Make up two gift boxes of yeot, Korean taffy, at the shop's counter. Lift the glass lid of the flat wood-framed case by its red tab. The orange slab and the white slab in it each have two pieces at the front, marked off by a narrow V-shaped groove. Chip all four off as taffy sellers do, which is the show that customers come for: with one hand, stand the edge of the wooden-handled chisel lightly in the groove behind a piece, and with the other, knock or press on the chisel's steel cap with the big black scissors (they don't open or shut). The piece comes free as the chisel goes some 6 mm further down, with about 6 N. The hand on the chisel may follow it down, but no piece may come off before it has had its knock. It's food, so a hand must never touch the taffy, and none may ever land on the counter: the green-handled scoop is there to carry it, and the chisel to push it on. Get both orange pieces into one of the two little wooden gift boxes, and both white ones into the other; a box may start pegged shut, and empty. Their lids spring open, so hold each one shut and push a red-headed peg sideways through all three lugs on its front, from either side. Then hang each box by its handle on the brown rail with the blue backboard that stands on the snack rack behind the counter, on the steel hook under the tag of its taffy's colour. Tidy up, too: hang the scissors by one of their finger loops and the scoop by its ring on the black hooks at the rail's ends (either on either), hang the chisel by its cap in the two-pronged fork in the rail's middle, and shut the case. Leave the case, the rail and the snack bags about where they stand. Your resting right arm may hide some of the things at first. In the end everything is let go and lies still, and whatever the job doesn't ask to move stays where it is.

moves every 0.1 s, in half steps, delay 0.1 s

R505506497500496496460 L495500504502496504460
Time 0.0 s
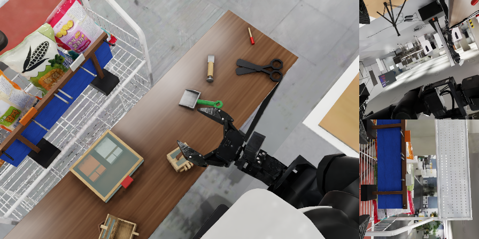C568 R497707331415501553553501585100e616688241 L531747263577495563523409465099e519703165

R513512494498492492460 L489498510504494509460
R531528491497484479460e573466558 L479494521507486519463e503492479
R544542485494476470460e596448582 L471494532511480528475e506488471
R557552481494468461464 L464492535513476536492
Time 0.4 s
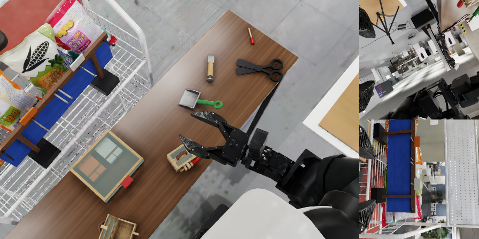C568 R501711329411511545545499589059e624684247 L528747267572500569535414464063e520702163

R565558477492464457474 L460490542514474542500
R568560480494460456485e565434582 L456486546514472547500e523482473
R569560482495460458495e552438588 L456488546513474545500e509484469
R567560483494460461500 L461488543509478547500
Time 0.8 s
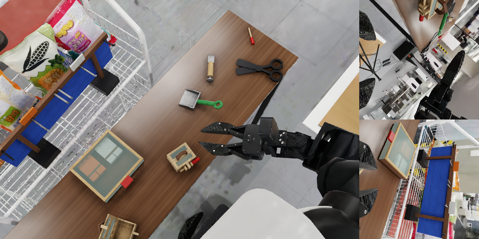C568 R513724324410540519518495598029e638672263 L518745277555513582566433466059e525699159

R565558484493462463500 L460488546507478550500
R553548490495470471500 L459484549507480550500e494492478
R543538492496476478500 L461486548504480549500e477498476
R528526493495484485500 L465488542501486548500
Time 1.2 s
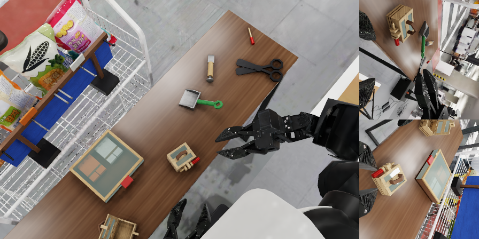C568 R525734320420560495492498600029e643664278 L508744286533526591590464477059e526697156

R519516497497490490500 L467482543500488547500
R509506500500494496500 L469484537501488538500
R504502503 L478484533501490529500e456512492
R501502502 L486490522498494519500e442512486
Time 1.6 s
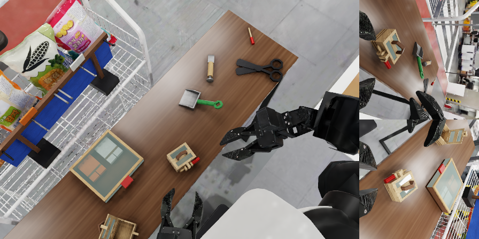C568 R528737319424564489485500599029e644662283 L501742294515534593599492487059e524697155

L495492513500502513500
L497494508501502506500
L497498504
hold
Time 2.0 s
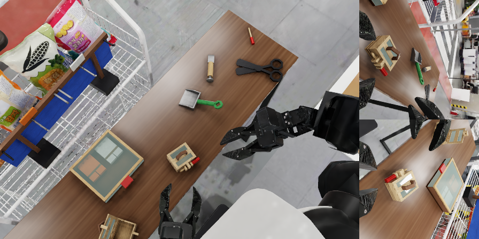C568 R528737320424564489485500599029e644662283 L499741296511536593599499488059e517699154

hold
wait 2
R496506502500494500500 L498502510501494502500
R493512504499488498500 L500506518501490502500
R488526512503478496500 L506514539502480499500e502512526
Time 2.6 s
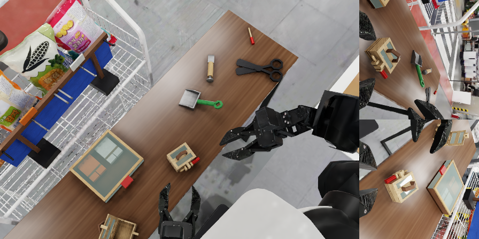C568 R528738319425565486482500598029e643662286 L499742297508536593600501491059e518699155

R485536514502468495500 L506520557504472498500e504516540
R485542519504464494500 L513520567504474498500
R484540521504466494500 L511520568504474498500
R489526514500480496500 L508510543502482499500
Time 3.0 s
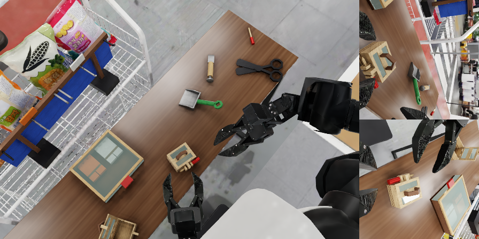C568 R525745322432568471460500592029e637664301 L498746308490535593599501510059e520702162

R488526512501482497500 L506512535501490497500e476516529
R487530504501476497500 L498514537502490499500e459520531
R487524511503480496500 L501512533501494502500
R486520503501490497500 L502506528
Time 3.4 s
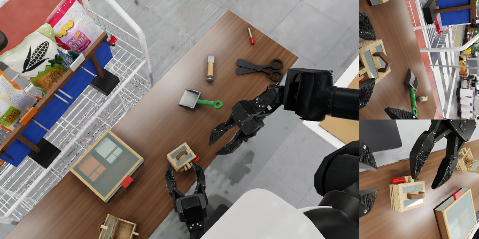C568 R522750324439569461447500584029e630665313 L499749315481534592598500520059e519704170

R484518494501494497500 L499506525e463512520
R485516492 L494506521e451514517
R487510495500496500500 L495504518
R489508496 L500504513
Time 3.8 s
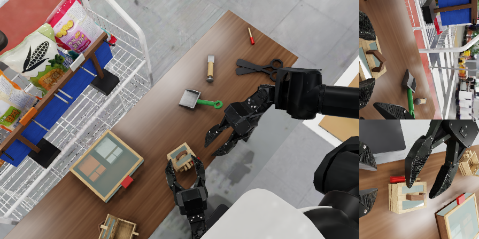C568 R520754323442571459443500582029e626667316 L498750319480534592598500521059e513707174

R489508496 L501504511e465506510
R490508494 L499502512e456508510
R489508492 L497502512
R490506494 L498502510
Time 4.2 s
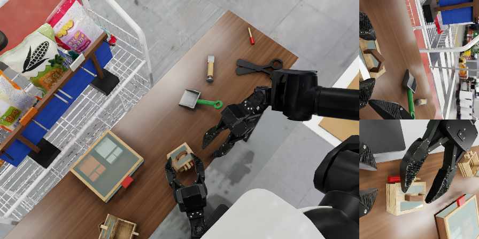C568 R518755322443571458442500581029e625669316 L498751321480534592598500521059e508708176

R494502496 L500500504500500500460e478502506
L502498504500500500460e479502503
L501498502501502502460
L500502500500500500465
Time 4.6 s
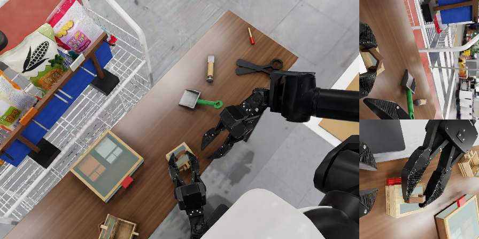C568 R517756321443571458442500581029e624670316 L498751322480534592598501521036e505708177

L500502500500500500465
L500500500499500498465
hold
hold
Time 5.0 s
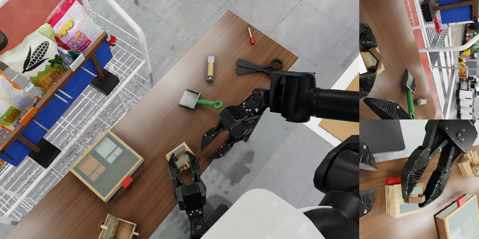C568 R517756321442570459442500581029e624670316 L498751322481534592598501521036e505708177

hold
hold
R492500497
R486500494
R480500487500498500500
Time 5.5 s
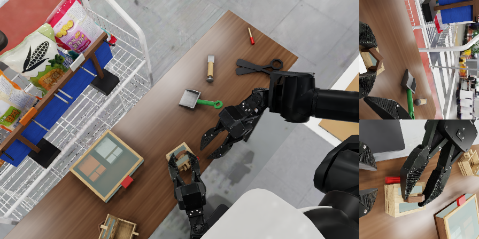C568 R516756321442571459442500582029e624671316 L498751322481534592598500521036e505708177

R478500486
R480498487500496500500
R483498488
R490500494500498500471
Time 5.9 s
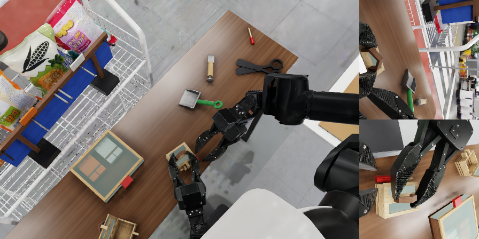C568 R512756319443571458441500581029e622673316 L498751322481534592598500521036e505708177

R497500495500498500471
R501500497500500500480
R501500497498500501490
R501500497498500501490
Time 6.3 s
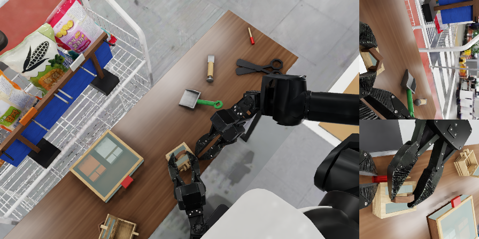C568 R511756319443571458441500581011e621674316 L498751322481534592598500521036e505708177

R501500497500500500490
R512500505
R521500512
R534502524
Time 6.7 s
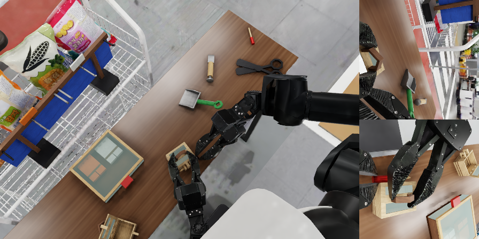C568 R512756319442570458441499581011e622674316 L498751322481534592598500520036e505708177

R538502528
R528502520
R521502516
R520500515
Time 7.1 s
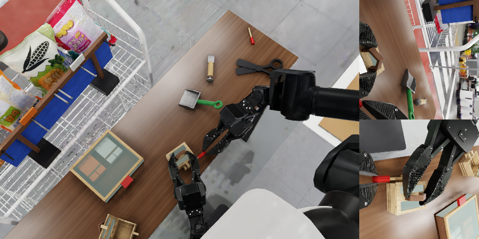C568 R518756323443570458441500581011e624670316 L498751322481534592598500521036e505708177

R520500515
R517500512
R516500510
R514500511
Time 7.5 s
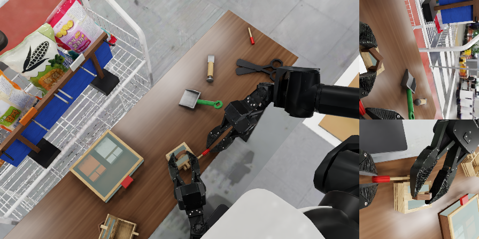C568 R521756325443570458441500581011e625669316 L498751322481534592598500521036e505708177

R514500511
R514500511
R511500508
R506500504
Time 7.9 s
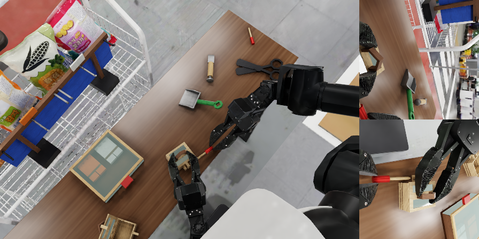C568 R523756327443570458441500581011e626668316 L498751322481534592598500521036e505708177

hold
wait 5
R508496507
R518494514
R524484526500504500490 L500500500500494500490
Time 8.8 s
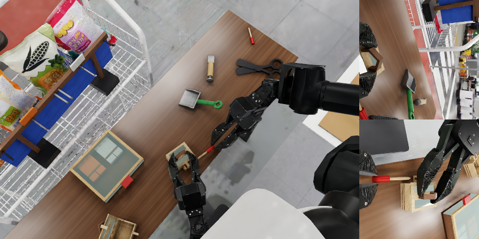C568 R525755328443570458441500580011e626667316 L498751322481534592598500521036e504708177

R527476532499510498490 L500500500500490500490e484502508
R511468532500520500490 L504502500502484499490e489502514
R495462527500526500490 L504500503501482502490
R486456522500530500490 L506500504500480500490
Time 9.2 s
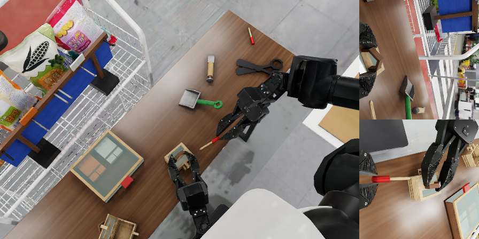C568 R528750334439570464449501586011e630663314 L496751322471533590595501530036e504708179

R482454522500534500490 L506500504499478498490
R482456518500532500490 L508502503499484498490e500502522
R484460517501526502490 L508500503501490497490e480504519
R486470513501518502490 L504500505501498502521
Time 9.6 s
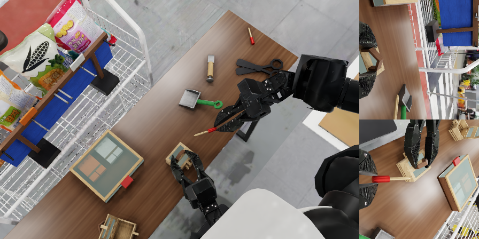C568 R525742339433571478470501595011e634663309 L497751322459534585590500543036e508708183

R492482506500512500490 L504500503500500500521
R496492502 L497490504503500501519
L489480505506498504509e467502510
L482468509510496506500e460502513
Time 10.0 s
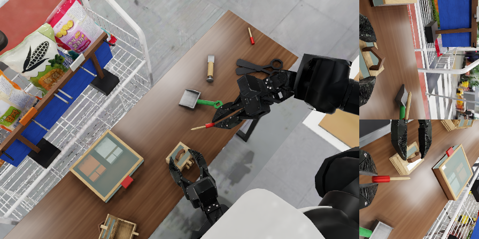C568 R523739340431571483477501597011e635663306 L497750322458533585589500545054e506709184

L480460514513498509500
L482458518512500507500
L479462517510500506500
L475462521512500505500e464500518
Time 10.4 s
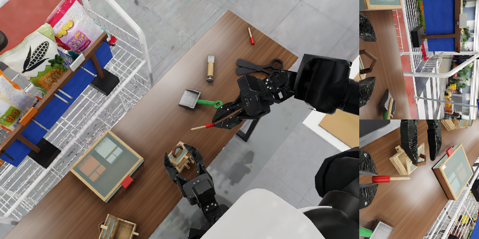C568 R523739340431571483477501597011e635663306 L493743324455524586589500546055e500709186

L472462525512502505500e460500522
L485464514508502507500
L501458502510500506500
L512466497509502505500
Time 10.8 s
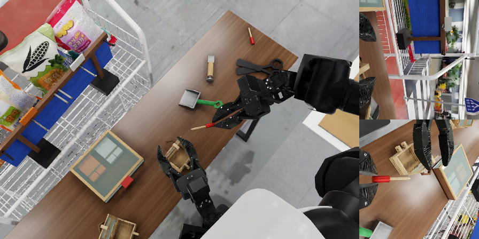C568 R523739340431571483477501597011e635663306 L489735327454515587588500547055e495709188

L512478497e480498501
L505490497e481498503
L504492503
hold
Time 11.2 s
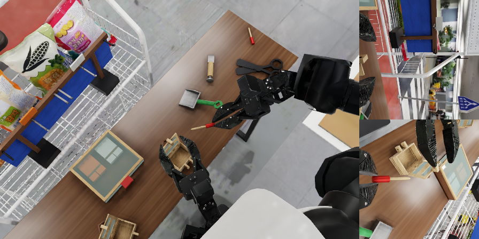C568 R523739340431571483477501597011e635663306 L490731326454512588589500546055e493709187

hold
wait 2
R494490496 L498504487500502500525
R487478491500502496490 L498506474498506501525
R469452477500504491490 L496514437495512498520
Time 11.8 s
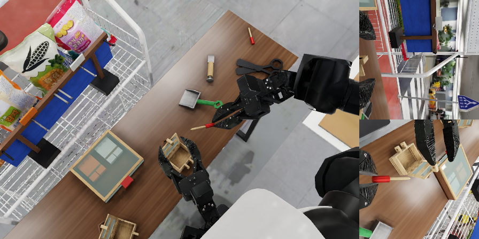C568 R523738340432571484478501598011e635663307 L490731325455512589589501545066e491708185

R453428467500502487490 L497520408492518497508
R428414453502510486490 L488530379488524499500
R414414446506520484490 L482532367487530500500
R403442429507536488490 L468534362487530500500
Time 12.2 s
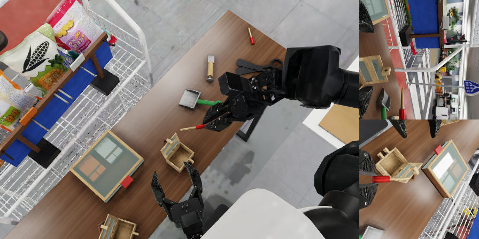C568 R513726333439578489488505599011e629664315 L488735306469518593595502531080e480703167

R396466433510554488490 L461534365488530499500
R389500414508570494490e359592535 L448536370489532501500
R386520409510590493490e355600508 L438538372487534502500e439398416
R394550401507612492490e349636451 L423538379486534503500e449402436
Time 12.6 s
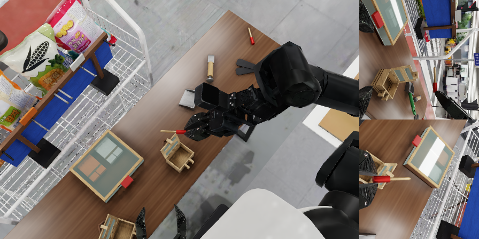C568 R499722327438578506512502599011e613679319 L481741281493524597600502507080e464686146

R409582395504630489490e339660398 L414538384487532502500
R427614387498638487490e324698234 L405538397488530503500
R443634374495636489490e330672193 L402538410488530503500
R453628363490616494490e358608222 L409524433492524502500
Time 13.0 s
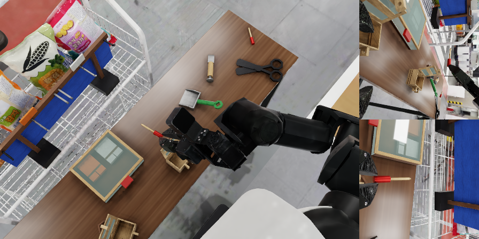C568 R484731325448573544563498578011e597698303 L467749259517532593598500482080e455670138

R458606378496586500490e393542299 L418520451495518503500
R470588417498552501490e432508384 L447512473499512503500
R495592449498532492490 L462508485499506503500
R493544486502522499490 L487500495
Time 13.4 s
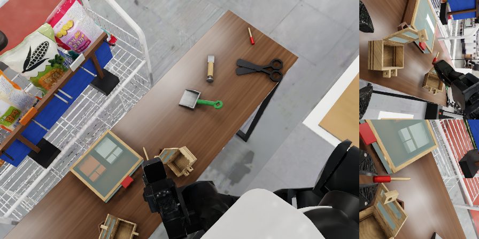C568 R477749308477573564594500533011e577710267 L454753249528536589595500470080e452668139

R488522488501512502490 L493498499
R496510495
R496502497
hold
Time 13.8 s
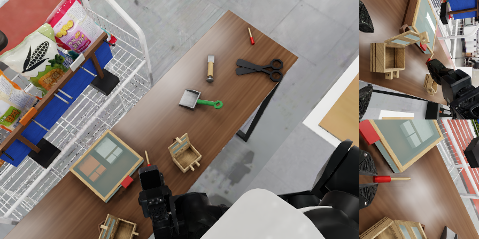C568 R476754306483573566597500525011e573709265 L453753249528536589595501470080e452668139

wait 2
R500508500 L500504509
R502518499 L503508516
R504530498502498499490 L506518530
R504536498 L509524540500498500500
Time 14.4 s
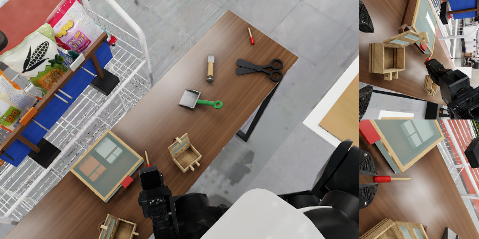C568 R475755306482573567597501525011e573709266 L453754251528536589595501470080e452670140

R505530497e506502517 L509522545
R504520498e503502521 L509520542
R498508501502498499518 L508514530
R500504500500498500518 L507508519
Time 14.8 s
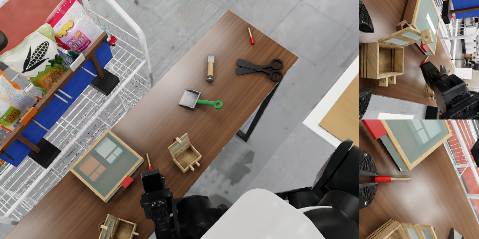C568 R476760306482572567597500525012e574710268 L454758258528535589596501470080e454676144

R502504499500498500515 L503506510500500500460
R500500500500498500506 L502504504500500500460
L502502499499500498460
L502502499497500499460
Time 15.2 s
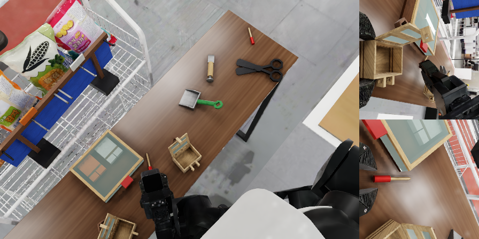C568 R476760306482572567597500526027e574710268 L455759260527535590596500471056e454677145

L502502499498500501460
L502502499500500500460
L502502499500500500460
L494502505
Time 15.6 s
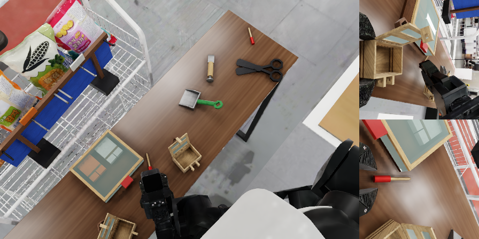C568 R476760306482572567597500526027e574710268 L455759260527535589596500471056e454677145

L483502511500502500490
L461502521500504500490
L444502527498504501490
Re498500514 L437502531499504503490
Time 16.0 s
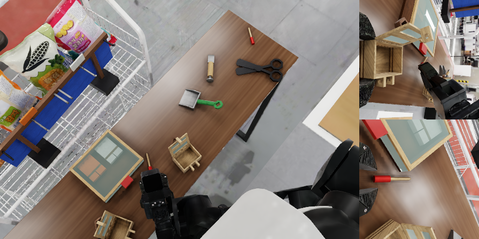C568 R476760306482572567597500526027e574710269 L451759263530535589595500468056e453679148

Re497500517 L444502527
L455502522500502500490
L466502517
L469502515
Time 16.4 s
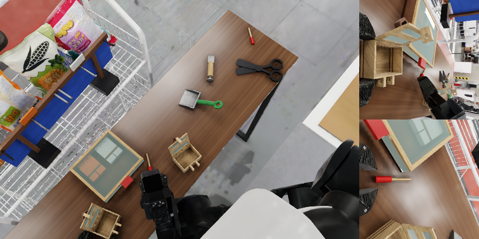C568 R476761306481572566596500527027e574710270 L442759267533535588594500465056e451681154

L475502512498502501490
L480502510
L482502509
L487502506
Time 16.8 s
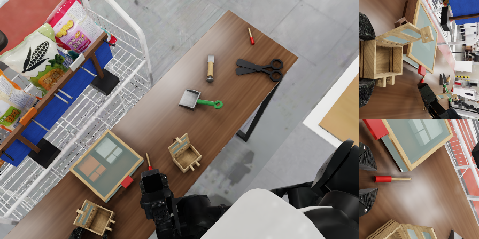C568 R476761306482572567596500526027e574710270 L437759269534535587593500464056e450683157

L486502507
L486502507
L486502507500502500490
L491502504500502500526e506510508
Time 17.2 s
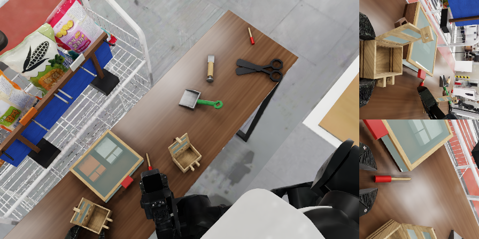C568 R476761306482572567596500526027e574710270 L435759270534535587593500464056e450683159

L495502503500500500526
L500502500500498500523
L504504498498500501512
L504504498
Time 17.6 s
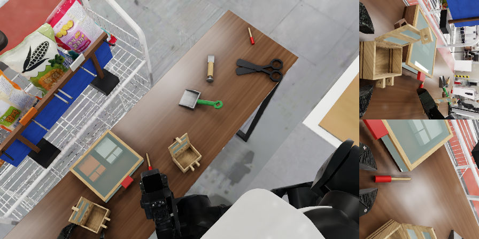C568 R476761306482572567596500526027e574710270 L434758271534535587593501463079e450684160

hold
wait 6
R498488501503496501500 L497496490
R496474500505490502500 L493492481
R484442508511476504500 L491480460502494499500
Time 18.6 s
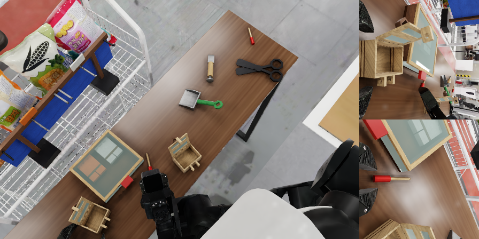C568 R476759306480571567596500528027e575710272 L434759270534536587593501463080e450683158

R475416517514466506500 L494468447504492498500
R459400540519458511500 L527456447504478498460
R447396555520454515500e525488579 L556444459505464497460
R463400578523456506500e524480586 L592460493506458495460
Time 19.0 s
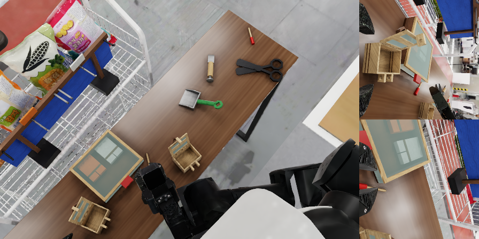C568 R470744311460563566585500552027e580708285 L434751262521533592597502476067e451677148

R485408592525458497500 L596480524505454496460
R512418607531462485500 L600498563504452494465
R534422615533466477500e529448606 L588508584505450496475
R542438609532462471523e535434603 L583506593509454496487e591608536
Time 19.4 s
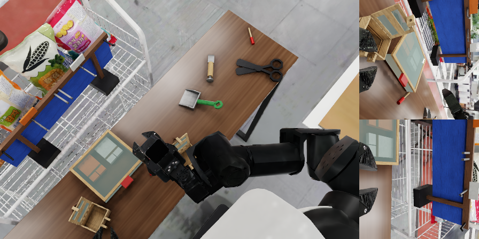C568 R469729329444556562565483574027e586700306 L448748269487531594599503513018e459676141

R544448603532458469523 L575508586509458496500e604608549
R544476590529450464518 L553508568507464496500
R543498575525446459507 L545506556505472497500
R548514566525442455500 L528506535504480498500
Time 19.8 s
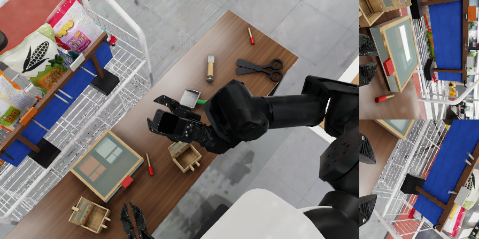C568 R478723347439559552529456585049e595682327 L460749284461527588592501540009e475694149

R549522559525440455500 L523504524503488496500
R552528557525440455500 L509506509
R553532554525440455500 L506502504
R561536561526440452500
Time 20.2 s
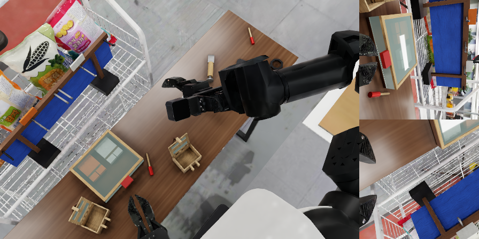C568 R487727360440571537476440576050e603658339 L463750289455526585588499547009e481699155

R566540566525442450500
R570544575524446448500
R572544583524450448500
R577544594520456446500
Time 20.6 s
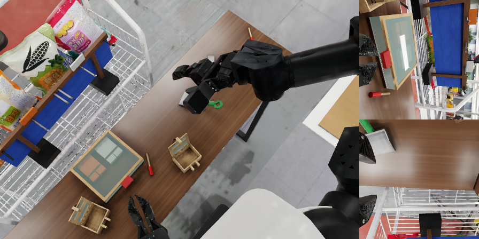C568 R498733370451583527433444549050e607648339 L464750289455526585588500547009e482699155

R582544600517460443500
R574542597509468445500
R572540594501476448500
R556530579497484462500
